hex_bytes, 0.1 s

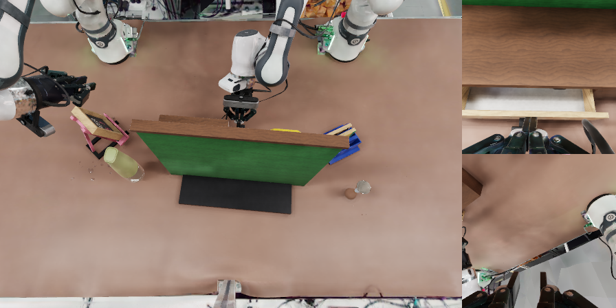R -413 647 444, 35 68 64, -81 -13 57, 26. L 14 986 472, -7 86 -51, -100 -2 9, 0. Camera 1042, -1 94 34, 100 2 0

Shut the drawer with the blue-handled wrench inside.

800800800800800800B2A8117F981C800800800FFF
